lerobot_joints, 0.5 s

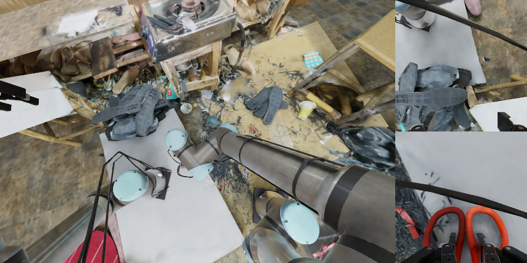R joints 142 -77 124 -136 -90 36, 182 133 83, 0 0 -100, -27 96 0, 33. L joints 127 -114 93 -78 -93 17, 190 608 504, 17 6 -98, -34 94 0, 88. Camera 73 -4 802, 33 15 -93, 18 -98 -9
{"right_j1.pos": 141.7, "right_j2.pos": -77.3, "right_j3.pos": 123.9, "right_j4.pos": -136.3, "right_j5.pos": -90.0, "right_j6.pos": 36.0, "right_grip.pos": 38, "left_j1.pos": 127.5, "left_j2.pos": -114.3, "left_j3.pos": 93.2, "left_j4.pos": -78.3, "left_j5.pos": -93.1, "left_j6.pos": 17.3, "left_grip.pos": 100}

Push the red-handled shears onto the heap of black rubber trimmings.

{"right_j1.pos": 132.2, "right_j2.pos": -90.2, "right_j3.pos": 125.7, "right_j4.pos": -125.2, "right_j5.pos": -90.1, "right_j6.pos": 26.5, "right_grip.pos": 0, "left_j1.pos": 127.5, "left_j2.pos": -114.3, "left_j3.pos": 93.2, "left_j4.pos": -78.3, "left_j5.pos": -93.1, "left_j6.pos": 17.3, "left_grip.pos": 100}
